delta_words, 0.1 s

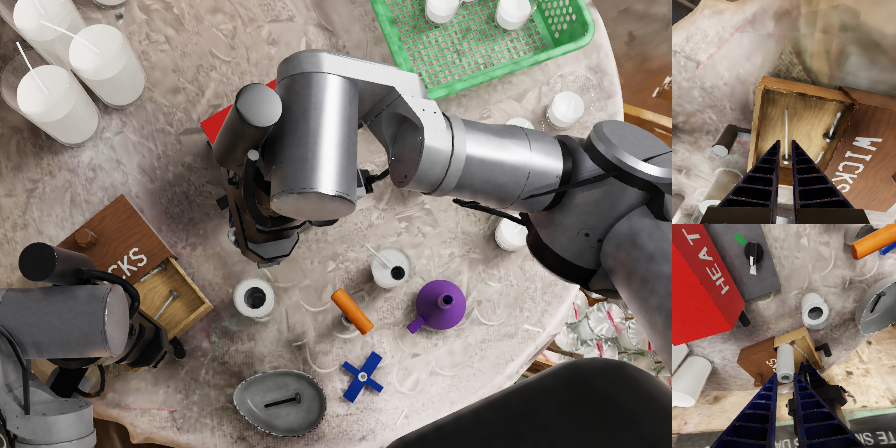R -107 848 163, -26 96 -7, 26 1 -96, 18. L -243 995 74, 2 100 3, -80 0 60, 14. Camera 1044, 0 98 20, 100 0 0

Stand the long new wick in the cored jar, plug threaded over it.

R right 0 close 18 L right 1 down 7 away 1 tipaway 0 open 1
